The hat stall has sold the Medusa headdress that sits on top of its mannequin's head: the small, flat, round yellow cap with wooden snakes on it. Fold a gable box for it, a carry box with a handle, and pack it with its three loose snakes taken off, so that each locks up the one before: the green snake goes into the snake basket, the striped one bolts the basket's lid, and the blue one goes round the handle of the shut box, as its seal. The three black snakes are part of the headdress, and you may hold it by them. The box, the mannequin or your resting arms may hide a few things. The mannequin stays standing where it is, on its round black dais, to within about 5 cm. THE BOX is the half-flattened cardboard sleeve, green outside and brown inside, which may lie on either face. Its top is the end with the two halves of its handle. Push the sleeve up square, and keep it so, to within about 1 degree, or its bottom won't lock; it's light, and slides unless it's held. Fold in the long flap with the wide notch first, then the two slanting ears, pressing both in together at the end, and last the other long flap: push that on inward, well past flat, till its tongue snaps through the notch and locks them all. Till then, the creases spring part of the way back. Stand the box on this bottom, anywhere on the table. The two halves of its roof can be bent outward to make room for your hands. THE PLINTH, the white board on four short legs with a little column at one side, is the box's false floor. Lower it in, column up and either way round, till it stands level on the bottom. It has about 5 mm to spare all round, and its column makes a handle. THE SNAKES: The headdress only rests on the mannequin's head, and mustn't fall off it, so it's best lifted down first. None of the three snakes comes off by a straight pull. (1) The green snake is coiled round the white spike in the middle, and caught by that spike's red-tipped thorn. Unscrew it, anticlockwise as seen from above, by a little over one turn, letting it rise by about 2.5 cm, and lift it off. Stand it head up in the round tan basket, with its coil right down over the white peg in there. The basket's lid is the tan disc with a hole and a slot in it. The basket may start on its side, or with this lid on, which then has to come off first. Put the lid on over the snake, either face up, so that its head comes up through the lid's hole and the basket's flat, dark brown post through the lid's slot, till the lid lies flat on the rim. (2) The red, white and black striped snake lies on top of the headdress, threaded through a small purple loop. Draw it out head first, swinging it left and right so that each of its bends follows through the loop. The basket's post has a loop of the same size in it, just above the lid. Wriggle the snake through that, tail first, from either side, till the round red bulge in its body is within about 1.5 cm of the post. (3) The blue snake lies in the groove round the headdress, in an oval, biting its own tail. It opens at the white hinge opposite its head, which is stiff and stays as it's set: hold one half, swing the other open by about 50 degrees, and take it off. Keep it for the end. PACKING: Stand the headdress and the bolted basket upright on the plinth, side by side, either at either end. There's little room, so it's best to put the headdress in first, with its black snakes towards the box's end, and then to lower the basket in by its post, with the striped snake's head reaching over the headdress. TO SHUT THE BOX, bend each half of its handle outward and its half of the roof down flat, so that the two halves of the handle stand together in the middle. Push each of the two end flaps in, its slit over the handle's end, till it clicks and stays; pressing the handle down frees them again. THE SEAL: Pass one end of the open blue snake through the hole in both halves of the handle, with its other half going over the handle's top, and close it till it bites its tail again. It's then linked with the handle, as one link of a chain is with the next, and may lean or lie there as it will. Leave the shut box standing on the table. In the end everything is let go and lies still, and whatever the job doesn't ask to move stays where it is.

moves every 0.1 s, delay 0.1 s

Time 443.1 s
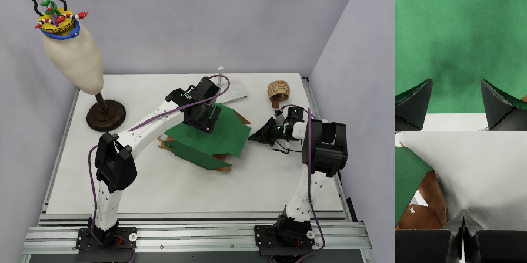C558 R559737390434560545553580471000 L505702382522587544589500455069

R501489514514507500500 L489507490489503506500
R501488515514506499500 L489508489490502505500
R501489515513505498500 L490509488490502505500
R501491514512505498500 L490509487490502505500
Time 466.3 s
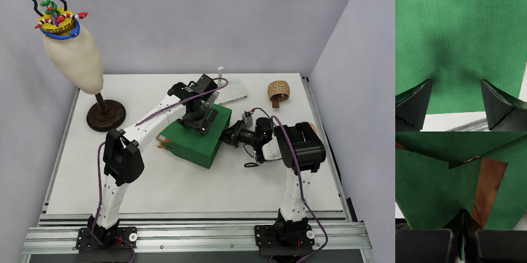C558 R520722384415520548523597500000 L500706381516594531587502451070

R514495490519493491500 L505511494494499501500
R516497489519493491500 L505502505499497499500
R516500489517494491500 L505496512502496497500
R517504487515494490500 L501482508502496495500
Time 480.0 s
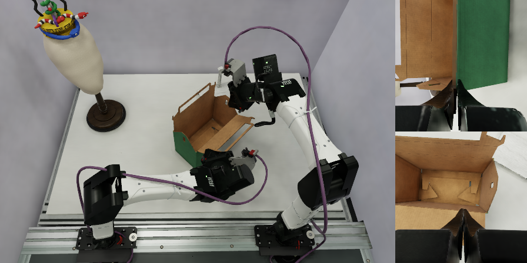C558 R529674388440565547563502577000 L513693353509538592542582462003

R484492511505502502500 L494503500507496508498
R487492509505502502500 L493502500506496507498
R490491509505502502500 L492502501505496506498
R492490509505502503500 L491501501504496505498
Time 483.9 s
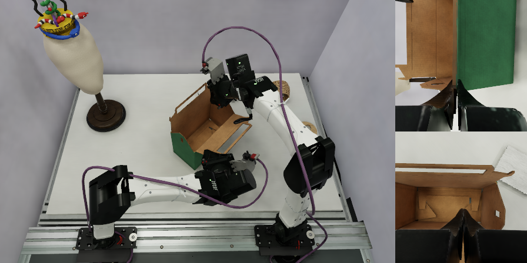C558 R514681397442565548564501576000 L511694353504532595538587469003

R479515514499502498500
R478509516500502499500
R480502517501501500500
R479501520
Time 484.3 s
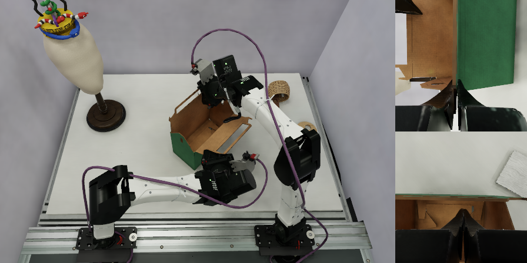C558 R506686402443567548565500576000 L511694353504532595538587469003

R478510518499500499500
R481525513496501497500
R483534511494501496500
R491530503494501496500
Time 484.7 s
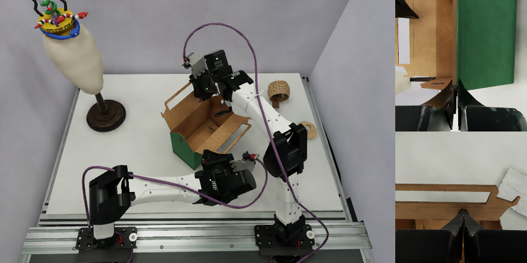C558 R499687409443565550565499576000 L511694353503532595537587469003

R497520500496501497500
R509497495499500499500 L500500500500501500522
R517480493501500501500 L500500500500501500522
R522470492503500503500 L500500500500501500519
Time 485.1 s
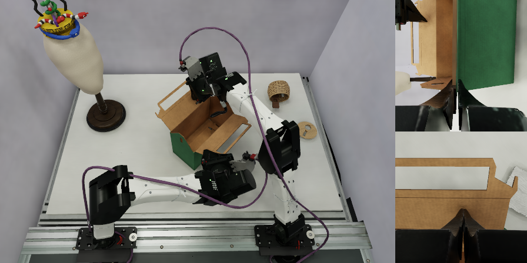C558 R497692410444567549566500575000 L511694353503532595537587469013

R529465496504501504500 L500494486500501499518
R536462501505501505500 L498489472500500498517
R539465507505502505500 L497483460500500498512
R530479505503500503500 L498480466501499495500
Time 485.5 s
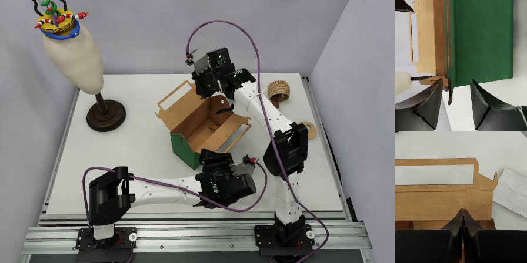C558 R503683412443562553568500573000 L511695349504534594534588467039

R528488511503500503500 L490472478501497488500
R527491517504500503500 L480469488501495483500
R529491522505500504500 L475464492500495479500
R533495530506503504540 L473459496500496475500
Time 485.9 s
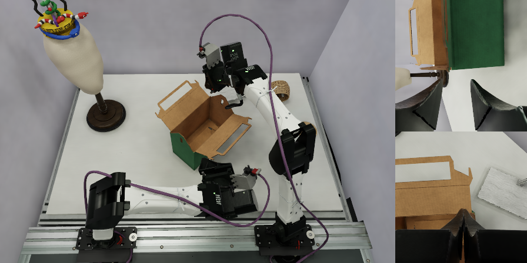C558 R512680416443559557571501571000 L510691341506535593537586465040

R531500535507505504540 L472461500500496474500
R525505535506505504540 L476470503499497476500
R520516536505508503518 L480475505498497476500
R518525537504510503514 L482478509497498474500
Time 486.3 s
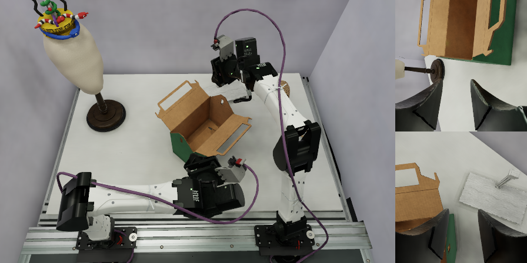C558 R521678426445553564576499565045 L501680340510534594553578467040

R516526536503512503507 L484479509496498474500
R519530537503515503500 L484477509496499473500
R523536538502517503500 L485474509497499472500
R524536536502518502500 L487478509497499473500
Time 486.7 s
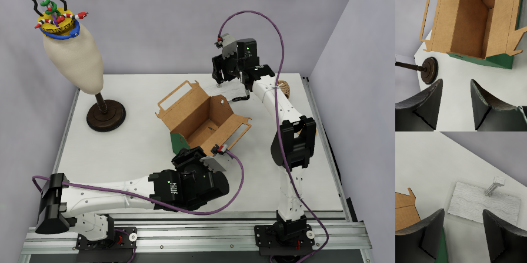C558 R524683436449548572581499558054 L494674343513534593567567467040

R526538537502519502500 L486478509497500473500
R526537538502519502500 L487477509497500472500
R525535536502518502500 L488478509497501474500
R522526526501514501500 L485473510497500471500
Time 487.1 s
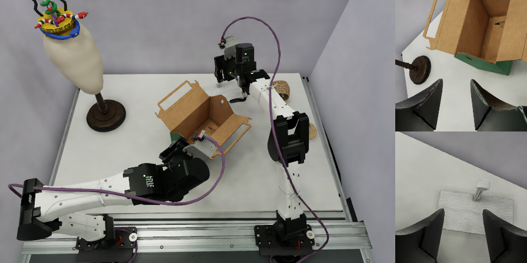C558 R528692445460545580589500545054 L488669345517534593579552467040

R517513516501510501500 L483469512497500468500
R513497510503506501500 L479467513498500468500
R510488508504504501500 L477465514499499468500
R510490506504503501500 L484469511500500472500
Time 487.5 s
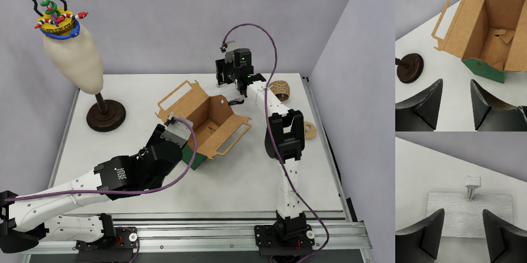C558 R530700449466547582592501538054 L478661350520532593590532470040

R510492505503503500500 L485470512501500476500
R510493504502503500500 L485468514501499478500
R510495503 L481463516503498479500
R509495503 L487463512504499481500
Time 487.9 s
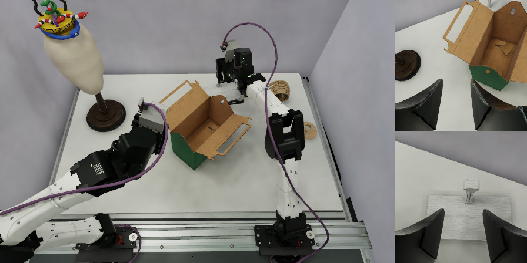C558 R530699450466545583593500538054 L470656355519530593595517475040

R509495503 L486459510506499484500
R509495503 L483458511507498486500
R509495503 L476455516507495488500
R509495503 L481461513507496490500
